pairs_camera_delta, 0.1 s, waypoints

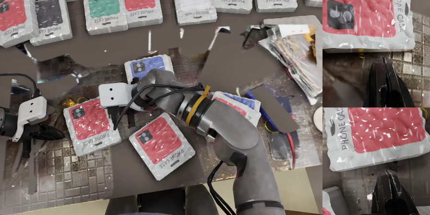R -103 12 671, -57 35 75, -16 -93 32, 0. L -242 67 653, 70 26 67, 26 78 -57, 0. Camera 674, 0 -30 -95

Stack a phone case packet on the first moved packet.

R: position x=-2 y=+2 z=+13 rotation rx=+0.7 ry=+0.5 rz=+0.2 | L: position x=+1 y=+1 z=+13 rotation rx=+0.5 ry=-0.2 rz=+0.0
